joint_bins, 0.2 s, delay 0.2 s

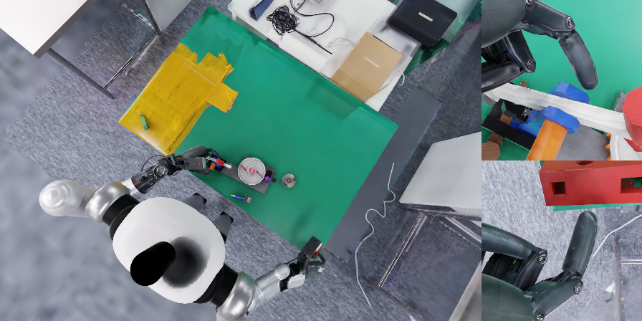R joints 14 0 -29 -95 46 -1 27, 268 -508 45, 41 1 -91, 18 -98 7, 37, tips 80 128 65, 55 134 145, 33 96 74, 11 104 76, -12 113 68. L joints 9 2 -16 -103 -25 -14 10, 315 94 146, 14 -86 -49, -98 -7 -16, 67, tips 57 -115 107, 1 -155 154, -10 -96 73, -31 -98 75, -50 -97 68. Camera 291 -68 1117, 11 7 -99, 59 -80 1

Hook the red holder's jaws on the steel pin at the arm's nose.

128 128 128 128 128 128 128 103 128 128 128 128 128 128 128 128 128 128 128 128 128 128 128 130 130 131 118 132 123 134 189 128 128 128 128 128 128 128 128 128 128 128 128 128 128 128
